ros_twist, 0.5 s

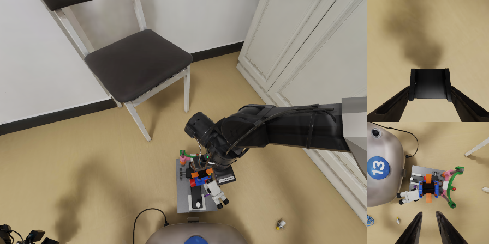R 331 -61 371, 2 -6 -100, 98 22 0, 23. L 73 598 90, -9 3 -100, -25 -97 0, 58. Camera 230 40 823, 51 0 -86, -1 -100 0

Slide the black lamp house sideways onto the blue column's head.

right_twist: {linear: {x: -0.063, y: 0.057, z: 0.003}, angular: {x: 0.23, y: 0.14, z: -0.16}}
right_gripper: {position: 0.030}
left_twist: {linear: {x: 0.009, y: -0.036, z: 0.050}, angular: {x: -0.12, y: 0.01, z: -0.06}}
left_gripper: {position: 0.043}
